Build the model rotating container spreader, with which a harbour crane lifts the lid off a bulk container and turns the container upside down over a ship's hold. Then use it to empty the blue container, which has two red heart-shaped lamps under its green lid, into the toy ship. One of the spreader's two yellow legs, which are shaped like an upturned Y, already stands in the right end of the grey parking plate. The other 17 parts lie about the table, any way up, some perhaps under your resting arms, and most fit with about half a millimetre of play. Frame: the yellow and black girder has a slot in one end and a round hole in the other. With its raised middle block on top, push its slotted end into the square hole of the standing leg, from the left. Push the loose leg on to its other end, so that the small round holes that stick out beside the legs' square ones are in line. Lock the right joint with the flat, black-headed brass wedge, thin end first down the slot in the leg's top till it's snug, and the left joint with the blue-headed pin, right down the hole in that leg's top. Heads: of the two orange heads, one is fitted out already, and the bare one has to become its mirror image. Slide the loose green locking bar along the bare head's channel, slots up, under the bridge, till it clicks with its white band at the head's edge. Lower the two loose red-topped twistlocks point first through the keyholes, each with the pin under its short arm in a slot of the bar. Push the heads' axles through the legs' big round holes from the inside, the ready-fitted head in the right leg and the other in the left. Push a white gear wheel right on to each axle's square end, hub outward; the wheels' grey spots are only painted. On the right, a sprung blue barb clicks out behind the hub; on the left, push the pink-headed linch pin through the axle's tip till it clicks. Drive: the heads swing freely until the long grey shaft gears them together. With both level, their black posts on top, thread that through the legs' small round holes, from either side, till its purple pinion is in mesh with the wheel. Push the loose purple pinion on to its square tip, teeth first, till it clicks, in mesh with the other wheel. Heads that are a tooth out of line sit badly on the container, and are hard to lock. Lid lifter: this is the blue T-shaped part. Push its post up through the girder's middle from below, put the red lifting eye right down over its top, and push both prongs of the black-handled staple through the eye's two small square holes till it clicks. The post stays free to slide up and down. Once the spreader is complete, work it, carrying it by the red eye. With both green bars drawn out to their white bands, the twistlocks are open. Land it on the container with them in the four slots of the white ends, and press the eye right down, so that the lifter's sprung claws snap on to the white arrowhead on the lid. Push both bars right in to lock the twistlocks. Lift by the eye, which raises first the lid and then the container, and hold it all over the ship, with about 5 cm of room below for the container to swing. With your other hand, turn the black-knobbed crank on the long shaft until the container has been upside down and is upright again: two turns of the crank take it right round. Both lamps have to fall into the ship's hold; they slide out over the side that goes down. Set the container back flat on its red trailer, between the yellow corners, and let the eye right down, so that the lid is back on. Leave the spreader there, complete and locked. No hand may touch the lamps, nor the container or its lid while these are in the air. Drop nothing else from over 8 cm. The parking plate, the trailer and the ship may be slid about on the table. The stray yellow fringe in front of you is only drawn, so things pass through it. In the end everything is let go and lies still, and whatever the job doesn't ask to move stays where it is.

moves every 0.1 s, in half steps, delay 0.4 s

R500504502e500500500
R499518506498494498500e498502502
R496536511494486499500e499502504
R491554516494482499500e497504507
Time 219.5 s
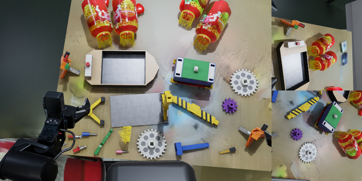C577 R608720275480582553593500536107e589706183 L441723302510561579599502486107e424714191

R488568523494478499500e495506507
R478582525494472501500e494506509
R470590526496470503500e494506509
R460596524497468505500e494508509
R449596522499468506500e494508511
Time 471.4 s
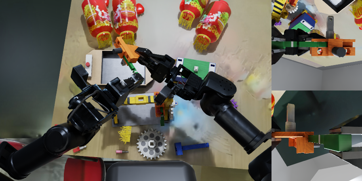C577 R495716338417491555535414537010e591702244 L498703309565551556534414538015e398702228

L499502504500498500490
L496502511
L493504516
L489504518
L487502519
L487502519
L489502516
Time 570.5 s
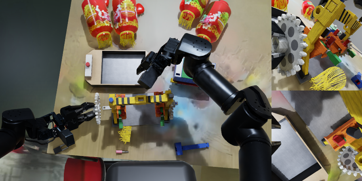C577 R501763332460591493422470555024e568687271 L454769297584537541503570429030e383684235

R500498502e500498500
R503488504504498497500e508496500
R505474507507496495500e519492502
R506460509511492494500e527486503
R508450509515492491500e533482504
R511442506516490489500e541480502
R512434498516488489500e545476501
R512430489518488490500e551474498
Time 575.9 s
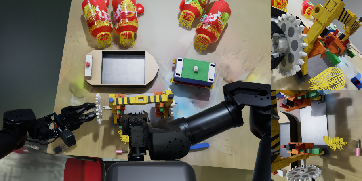C577 R492736287494589546400495497055e579676275 L455770297584536541504570429030e384684235

R482524493
R485522495504498497500
R487522494
R488520492
R489518494500498498500
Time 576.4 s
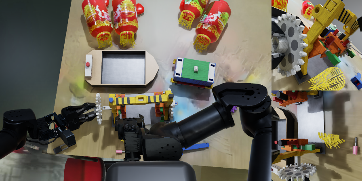C577 R488741285495588547400496496055e573677276 L455770297584536541504570429030e384684235

R489518494
R491512496
R493512495
R493512495
R493514495502500500500
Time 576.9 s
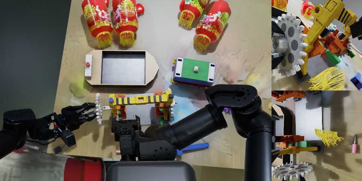C577 R486745285496587549400498495055e569680276 L455770297584536541504570429030e384684235

R491512496
R493512495
R495510497
R495508497
R495508497
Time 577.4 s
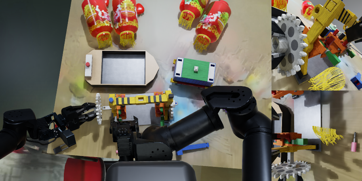C577 R484748284496587550400498494055e567681275 L455770297584536541504570429030e384684235

R495508497
R495508497
R495506497
R495506497
R495506497
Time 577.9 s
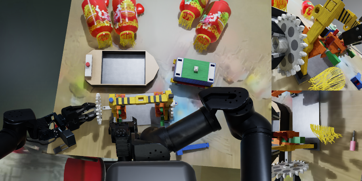C577 R483750284496587550400498494055e566682275 L455770297584536541504570429030e384684235

R495508497
R495508497
R495508497
R495506497500498500500
R495506497
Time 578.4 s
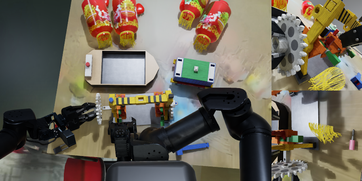C577 R482751284496587550400498494055e565683274 L455770297584536541504570429030e384684235

R496506499e500512492
R498504498e500512492
hold
hold
hold
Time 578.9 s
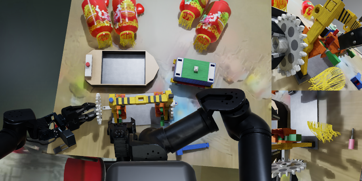C577 R481752284495587550400498493055e564684274 L455770297584536541504570429030e384684235

hold
R499508506
R500516510498502500500
R500518512496502503500
R500516510
R502516510
R501512506498500502500
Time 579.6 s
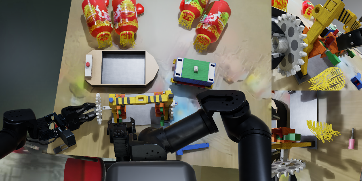C577 R481753284495587550400498494055e565685273 L455770297584536541504570429030e384684235

R501512504e506514491
R501512506e506516489
R499512504
R499510504
R499510504
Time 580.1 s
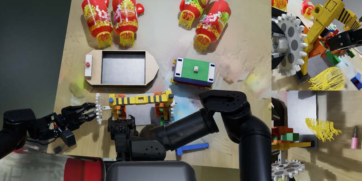C577 R481757286494587548400496494055e565686273 L455770297584536541504570429030e384684235

R499508504
R496508503
R496508501
R498508500e500514490
R498506500e502514487
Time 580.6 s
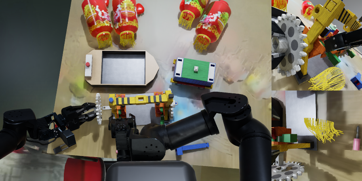C577 R481759288494587548400496494055e566688271 L455770297584536541504570429030e384684235

R500506500
R500506502
R500506502
R498506502
R498506502
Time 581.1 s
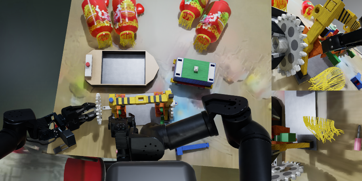C577 R481761289494587548400496494055e566689270 L455770297584536541504570429030e384684235

R498506502
R498504500e500512490
R498506500e502514487
R500506500
R500504500500502500460
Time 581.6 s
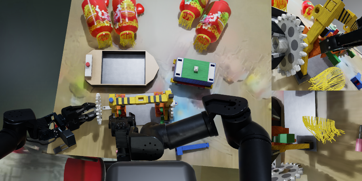C577 R481762290494587548400496494055e566690269 L455770297584536541504570429030e384684235

R498502500500500500460
R498500498500500500460
R498500500500500500465
R498500500500500500465
R498500498500500500465
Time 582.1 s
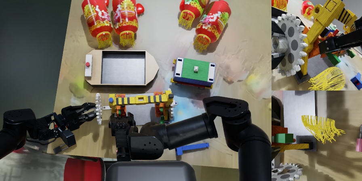C577 R481763290494587548400496494040e567692268 L455770297584536541504570429030e384684235

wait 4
L508498500498498502490
L512498500497498505490
L514496497497500505490
L506496499
L504496501
L504498501
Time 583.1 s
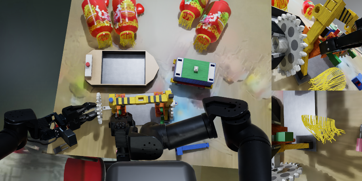C577 R481763290494587548400497495036e566692268 L456770297583538541504570429030e383684235

L507498503
L508498500
L510498500
L510498500
L508500498
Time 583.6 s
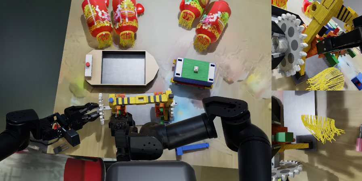C577 R481763290494587548400497495036e566692268 L457769297582540541503569428030e383683235

L506500499
L506500499
L506500497
L504500497
hold
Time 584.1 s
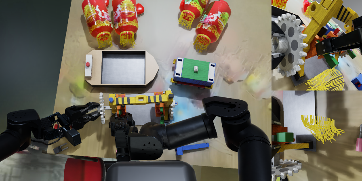C577 R481763290494587548400497495036e566692268 L458769298582540542503569428030e383683235

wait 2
L504500497500502498490
L506500499502504498490
L512502500
L520502500
L522500500
L520500500
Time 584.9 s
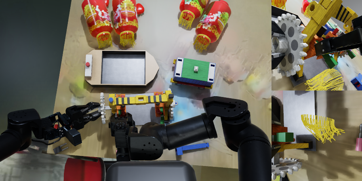C577 R481763290494587548400496494036e566692268 L459769298582539541503569428030e383683235

L512500500
L510500500
L510500500
L514500499
L510500500
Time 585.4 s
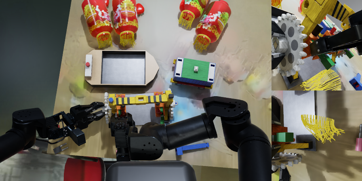C577 R481763290494587548400496494036e566692268 L463769298583539540502570429030e384685236

L508500500
L508500500
L508500500
L506500499
L506500499
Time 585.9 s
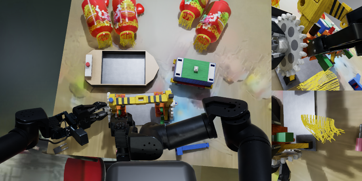C577 R481763290494587548400496494036e566692268 L466769298583539540502570429030e385685236

L506500499
L504500499
L504500499
L504500499
L504500499
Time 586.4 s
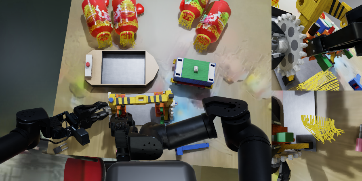C577 R481763290494587548400497495036e566692268 L466769298583539540502570429030e385685236

L504500499
L504500499
L504500499
L504500499
L504500499
L504500499
L504500499
L502500500
L500500502
L500500502500500500516
L500500502500500500516
L500500500500500500513
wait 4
L489496496
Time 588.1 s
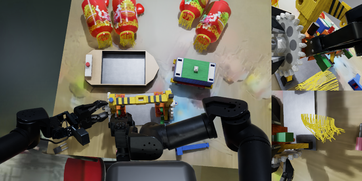C577 R481763290494587548400496494036e566692268 L467770298583539540502570428044e385685236

L480490492
L464486484
L457482480
L457482478503502504500
L465482478505506503500
L479484478509512504487
